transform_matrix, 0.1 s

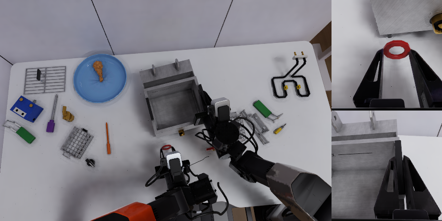R 394 -117 158, 96 18 -23, 16 -98 -10, 9. L 248 7 63, 85 13 -52, 11 -99 -7, 32. Camera 168 20 837, 27 -3 -96, -10 -100 0
right matrix: 0.242 0.165 0.956 0.394 -0.055 -0.982 0.183 -0.117 0.969 -0.097 -0.228 0.158; gripper: 0.009
left matrix: 0.520 0.106 0.847 0.248 -0.005 -0.992 0.126 0.007 0.854 -0.070 -0.516 0.063; gripper: 0.032

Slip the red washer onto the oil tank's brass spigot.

right matrix: 0.285 0.170 0.943 0.391 -0.018 -0.983 0.182 -0.117 0.958 -0.069 -0.277 0.139; gripper: 0.000
left matrix: 0.436 0.168 0.884 0.261 0.055 -0.986 0.160 -0.040 0.898 -0.021 -0.439 0.059; gripper: 0.000
